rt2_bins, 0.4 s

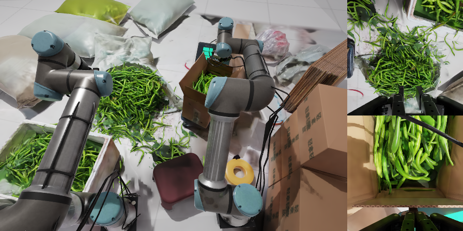R 838 -336 398, 21 -15 -97, 56 83 0, 1. L 503 359 621, 45 0 -89, 0 100 0, 25. Camera -136 21 1228, 57 -3 -82, -5 -100 0

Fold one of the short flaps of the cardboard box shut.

0 114 137 120 128 128 128 254 128 128 128 128 128 128 185
